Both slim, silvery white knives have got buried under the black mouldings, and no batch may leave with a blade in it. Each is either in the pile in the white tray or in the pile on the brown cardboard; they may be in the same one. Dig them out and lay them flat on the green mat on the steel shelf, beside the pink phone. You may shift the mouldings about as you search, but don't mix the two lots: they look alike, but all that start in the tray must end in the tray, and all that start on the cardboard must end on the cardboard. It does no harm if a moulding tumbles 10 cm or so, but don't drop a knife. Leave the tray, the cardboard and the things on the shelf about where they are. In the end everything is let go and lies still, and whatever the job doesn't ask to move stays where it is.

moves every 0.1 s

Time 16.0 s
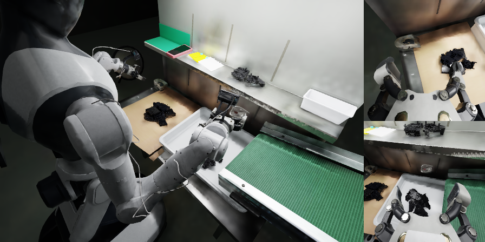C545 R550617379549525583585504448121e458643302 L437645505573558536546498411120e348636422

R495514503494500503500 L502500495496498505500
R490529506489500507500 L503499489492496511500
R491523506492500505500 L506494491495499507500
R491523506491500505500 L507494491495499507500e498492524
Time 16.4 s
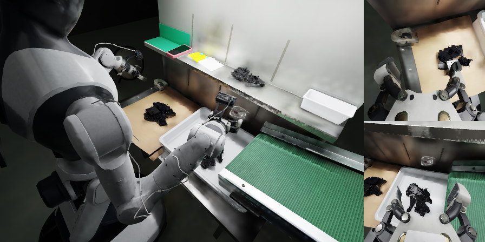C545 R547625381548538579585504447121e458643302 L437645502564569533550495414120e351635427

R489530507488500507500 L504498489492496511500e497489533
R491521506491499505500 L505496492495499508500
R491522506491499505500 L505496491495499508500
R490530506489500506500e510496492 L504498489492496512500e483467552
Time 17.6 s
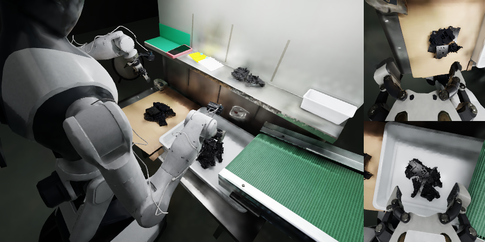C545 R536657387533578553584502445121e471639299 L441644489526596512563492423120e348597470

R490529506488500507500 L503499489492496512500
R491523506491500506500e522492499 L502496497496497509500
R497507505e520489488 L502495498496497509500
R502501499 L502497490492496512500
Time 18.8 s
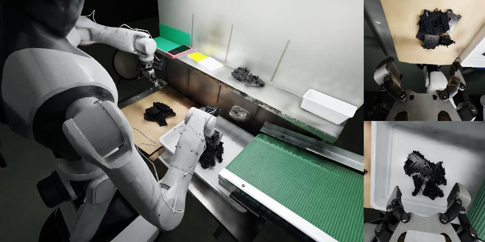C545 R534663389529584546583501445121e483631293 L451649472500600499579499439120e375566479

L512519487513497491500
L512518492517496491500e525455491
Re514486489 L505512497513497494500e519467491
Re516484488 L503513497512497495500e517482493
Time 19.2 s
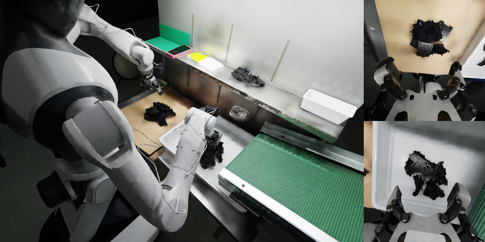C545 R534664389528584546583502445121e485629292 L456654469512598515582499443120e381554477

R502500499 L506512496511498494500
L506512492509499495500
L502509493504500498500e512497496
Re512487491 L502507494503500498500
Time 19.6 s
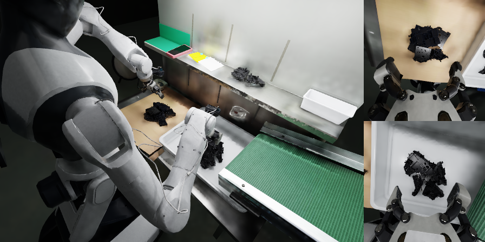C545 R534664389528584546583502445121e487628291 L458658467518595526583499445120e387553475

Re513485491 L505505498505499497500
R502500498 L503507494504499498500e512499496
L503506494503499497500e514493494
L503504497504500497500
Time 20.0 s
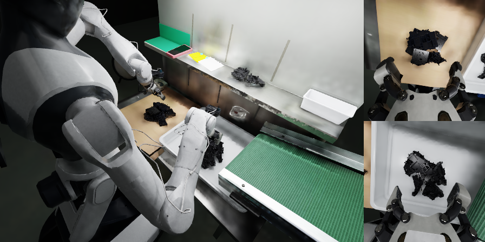C545 R534663389529584546584501445121e490625289 L460660466522592532584499446120e391553474

Re509489494 L503505497504500498500
Re510488493 L503506495503499498500e515496493
L502504496e515489491
hold
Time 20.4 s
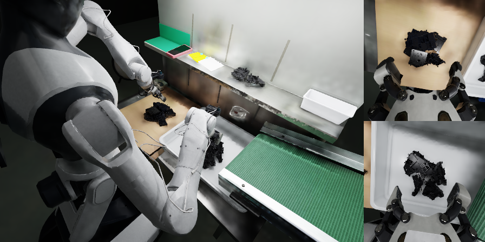C545 R534663389529584546583501445121e492623288 L461662464523591535585498447120e395552472

hold
hold
hold
hold
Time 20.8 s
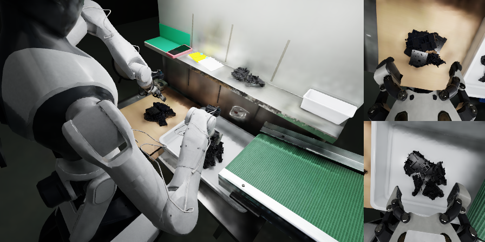C545 R534664389528584546583502445121e492622288 L461662464523591535585499447120e395552472

hold
hold
R494504495498499501460 L493507488499499501460
R488507490495498503460 L486513476498497501460
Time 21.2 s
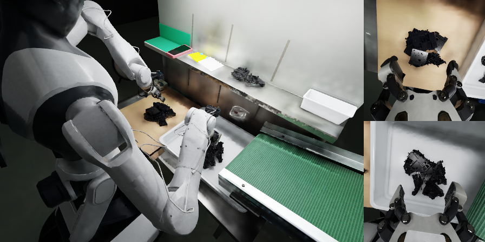C545 R533664387527586544584501445099e492621287 L459663462522591536586499449099e396552472

R486509489494498503460 L483516470497498501460
R487509490494498503460 L484515471497498502460e517499491
R486510489494497503460e508488494 L483516470497497502463e522496488
R487508490495497503460e510485493 L484513476499498501477
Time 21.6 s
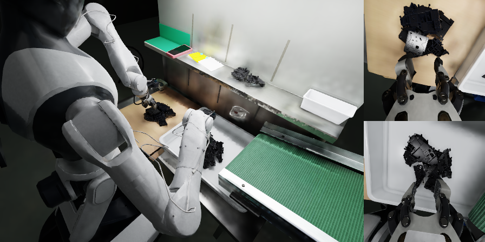C545 R527668383521590538585501448041e494619285 L453669451520592533588498453045e402554469

R488507488494497502460 L483515475498498502492
R486508488494498503466 L482518472498497502500
R487508490494498503482 L485517472498498501500
R487510489494498504500e508489498 L489524479498499501500
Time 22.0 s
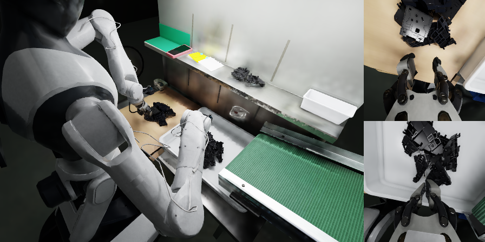C545 R522672379516594531587501451000e495617284 L447676441517593532590498457041e406560468

R486511489494497503500e510487497 L492532487498499501500
R492508490495498502500 L494527493
R491509492496498502500 L496527497
R491512492496498502500 L499533499
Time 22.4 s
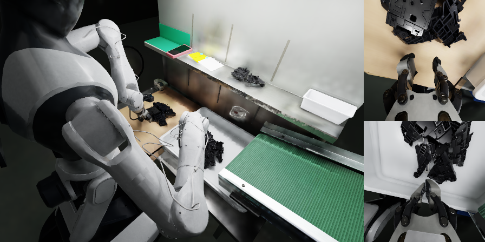C545 R518675375512596525588501453000e498614284 L446688439517594531591498458041e409569466

R492511493496498502500e506492499 L497528499
R494513494497499501500e506492500 L498519500
R498515495498499500500 L501516503
R496519495 L504510512
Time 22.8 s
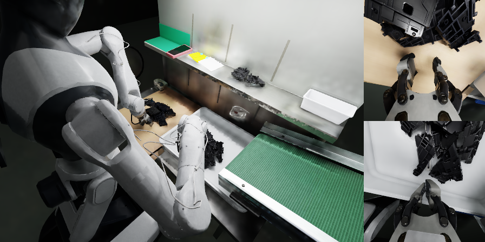C545 R516680373510597522589501454000e499612284 L446695439516594531591498458041e411575465

R495519495498499501500 L508504520
R496512496 L511499526
R498504499e505495501 L511499527
Re506492501 L510499527
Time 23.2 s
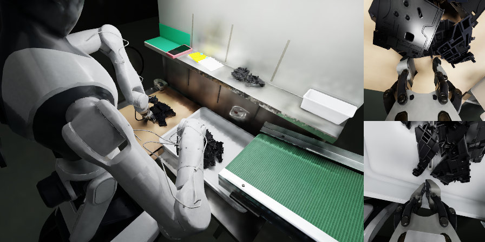C545 R514685372509598520589501455000e499612284 L450696448516594530590498457041e409573466

L510500528e492499506
L510500528e492500505
L510500526
L510500524
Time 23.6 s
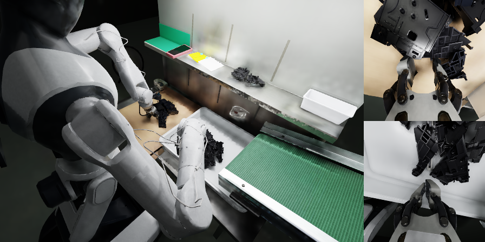C545 R514685372509598520589501455000e500611284 L455696458516594530590498457041e407572467

L509499523
Re505494501 L506499518
Re506493501 L500497507
L496496498499500501500
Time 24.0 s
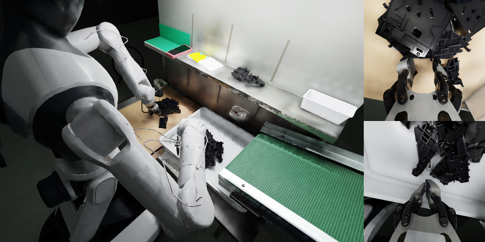C545 R514685372509598520589501455000e501610284 L456695463516594530591498458041e407571468

L495496493
L496496494
L496497494499500501500
L496497494
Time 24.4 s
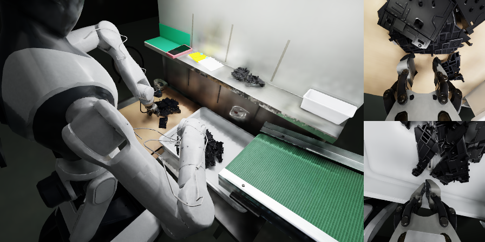C545 R514685372509598520589501455000e501610284 L455694461515595529591499458041e407570468

L497496495498500501500
L498497496
Re504495501 L500498499
Re504495501
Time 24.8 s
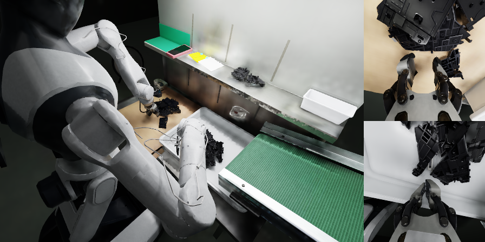C545 R514685372509598520589501455000e502609284 L454693459514595528591499457041e406569468

hold
hold
hold
hold
R499509500 L500500500500507500495
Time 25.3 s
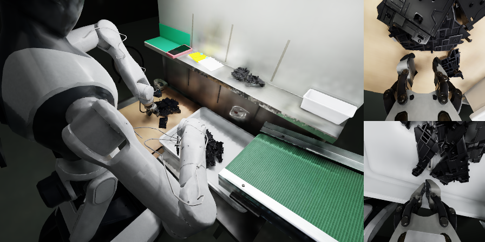C545 R514685372509597520589501455000e502609284 L455693459515595527590499455040e406569468

R499518501500502500500 L501501500500515500495
R498523499499503501500 L500502501500517500493
R498524499 L500502501500518500495
R506514504501502499500 L500502500501518500500
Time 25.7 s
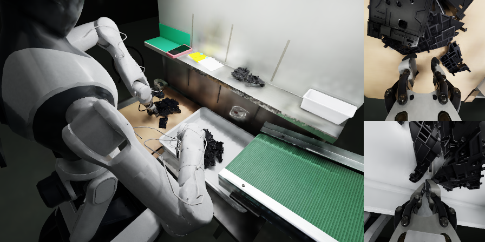C545 R515693373510597520588501452000e501612286 L455694459522595523575498434033e407565468

R512505509502503499500 L499501501501517500500
R517500513503503499500 L499501500500518501500
R519499514503503498500 L500501501500518501500
R519499514503503498500 L501502501500518500500e500497500
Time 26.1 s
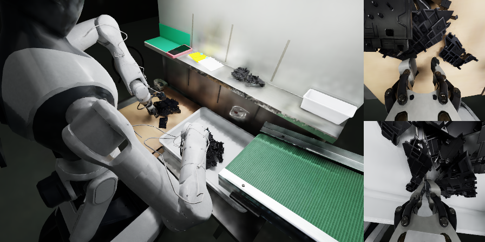C545 R521694377512597523586501449000e501614289 L456694458527595516555498416032e409562466

R519499514503502498500 L500502502501518500500e499498501
R510499514503499499540 L499502502500517500500
R501499515502497499540 L500502502500517501500
R497500516502496499540 L501501503501517501500
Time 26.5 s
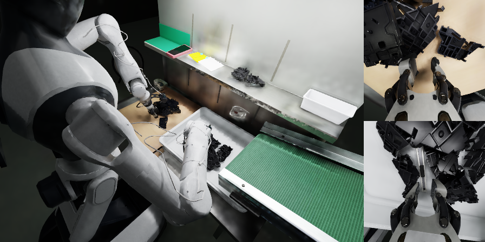C545 R524694383514595527587501450035e501616292 L456695458530595508531498405032e409561466

R496500516501496499537 L501501502501518500500
R496500515501496499524 L501502503501518500500
R495500516502496499511 L501502504500517501500e500500500
R498500509 L502501506500517501500e499501501
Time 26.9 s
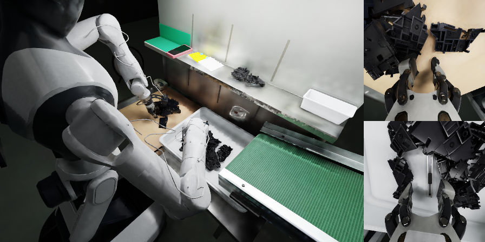C545 R522694389514595529589501455065e501618296 L457695458531595500505498400032e411560464

R499500503 L503501507500517500500
R504498498500500500465 L503502509501517500500
R507496496500500500465 L504502510501517500500
R509494496500500500477 L504501511501518500500
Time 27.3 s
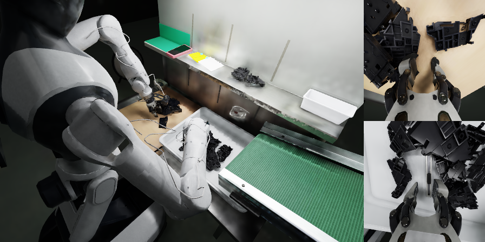C545 R523693388513595529589501455034e501617295 L459695461531595491478498402032e412560463

R508494496500500500494 L504502511501518500500
R505496498 L508502516501514500500
R502498499 L510502520501511500500e498510502
L512501523501506500500e496511504
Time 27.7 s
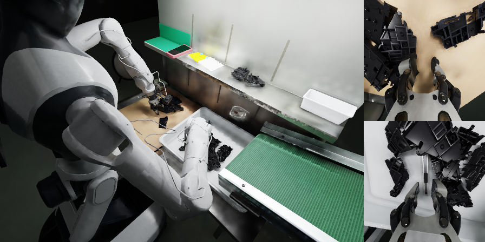C545 R525692387513595529589501455031e502616295 L462696467528595486460499409032e413563463

L511500521
L508500514
L498499505
L491497499
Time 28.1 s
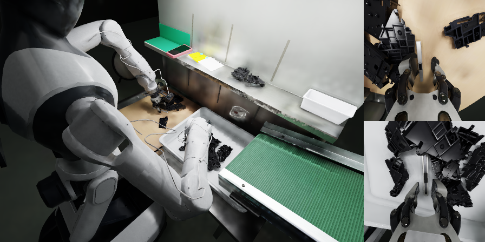C545 R525691387513595529589501455031e502616295 L464695471529595486459499409032e412564464

L490496498
L492497499
L493497500
L492497500
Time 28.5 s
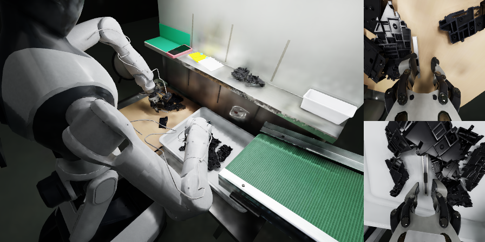C545 R525691387513595529589501455031e502616295 L461694470529595486459499409032e411562465

L493497500
L493498499
L495499500
L497500501
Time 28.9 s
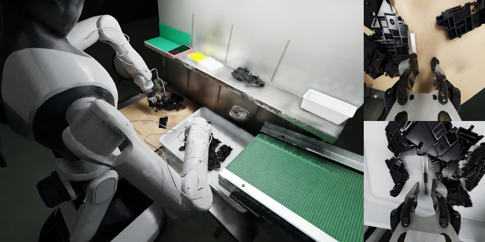C545 R525691387513595529589501455031e502616295 L459693469528595486459499409032e410561465

hold
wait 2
R499504497500499500500 L499505507
R498508494 L500509513
R497512495 L502508516
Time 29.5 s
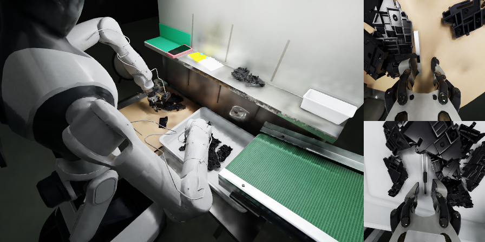C545 R525693386513595530590501456031e502616294 L459695473528595486459499409032e410563465

R498515497 L504505517
R499510499499499500469 L503506510
R499505499499499500469 L499510502
R499501500500500500483 L498508497500500501468
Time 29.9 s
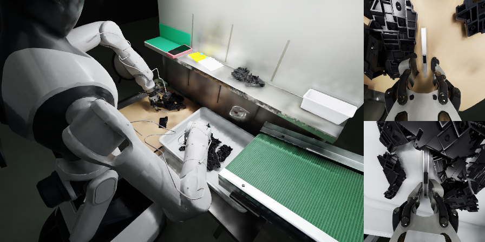C545 R524696386513595529590501457014e501617294 L460698476528595487460499408026e410566466

R500501500500500500486 L500504498500500500468
R500501500500500500486 L501501499500500500481
R500501500500500500486 L500501499500500500489
L500500499500500500489
L500500499500500500489
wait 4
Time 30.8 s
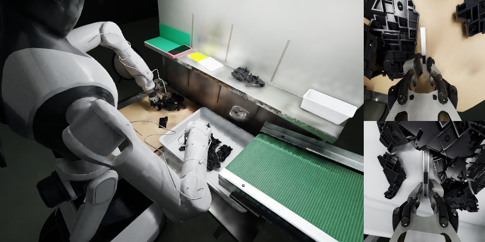C545 R524696386513595529590501457014e501617295 L460698476528595487460499408011e410567465

R499494497494500503490
R498487495487500506490
R498483497486500506490 L500492500
R499482499486500506490 L500484500
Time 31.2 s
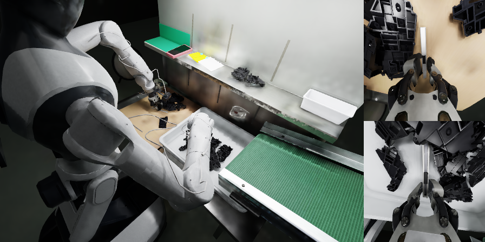C545 R523692383505599511590501456014e504616302 L460696475528595486460499409011e410565466

R500482499486500506490 L501487503
R500482500487500506490e518482530 L500495503e494498504
R497487494490500505490e519475515 L499500502e495502504
R499490487493500501490
